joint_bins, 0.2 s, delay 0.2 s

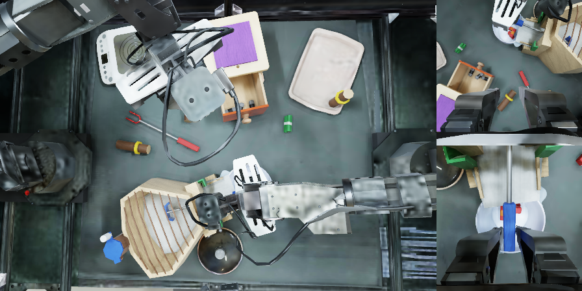R joints 6 14 7 0 62 -8, -53 -47 105, -2 9 -100, 97 26 0, 14. L joints 25 10 -20 -20 95 74, 117 67 282, -29 -19 -94, -61 79 3, 26. Camera -1 5 702, 9 3 -100, 0 -100 -3

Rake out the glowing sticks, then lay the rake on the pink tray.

129 138 111 128 135 133 0 128 128 128 128 128 128 104
